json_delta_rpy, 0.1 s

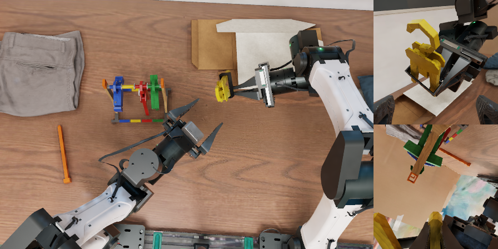R 363 -57 200, -10 93 -35, -84 -27 -47, 10. L 281 11 245, 74 -67 8, -65 -74 -15, 71. Camera 48 39 921, 29 2 -96, 6 -100 0

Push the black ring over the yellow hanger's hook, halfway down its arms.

{"right": {"position": {"x": 0.8, "y": 1.9, "z": 2.2}, "rotation": {"roll": 0.4, "pitch": 1.6, "yaw": -1.4}, "grip": 0.00}, "left": {"position": {"x": -1.7, "y": 1.5, "z": 8.3}, "rotation": {"roll": -1.8, "pitch": 4.8, "yaw": 4.2}, "grip": 0.45}}
